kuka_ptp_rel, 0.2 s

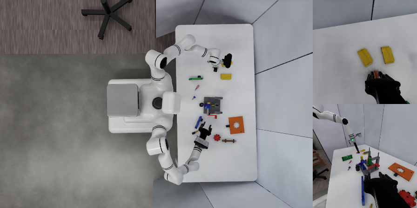R joints 17 82 -144 -60 -10 -43 49, 344 -150 100, 42 78 -47, 88 -48 -1, 38. L joints -41 -94 121 50 -56 -56 -9, 440 278 15, 25 -4 -97, -17 -99 0, 21. Camera -17 -50 2007, 0 3 -100, 100 -2 0

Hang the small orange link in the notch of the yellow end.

R: GRIP(21.1)
L: PTP_REL {A1 -0.16, A2 -0.03, A3 -0.02, A4 -0.30, A5 -0.07, A6 -0.05, A7 0.06}
L: GRIP(3.4)
